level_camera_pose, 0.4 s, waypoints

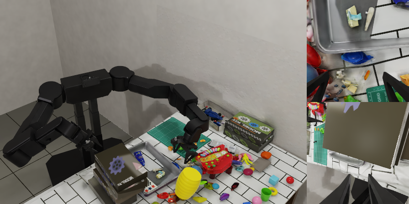R -265 1069 1169, 67 74 9, -56 58 -60, 29. L 137 1158 1207, -36 91 -22, -52 0 85, 90. Base. Camera 1225, 0 56 83, 100 0 0
R434767542567574509444558440029 L534790552464591478448500585090 B500500500

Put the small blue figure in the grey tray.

R434767542567574509444558440030 L528803548464590478448500585091
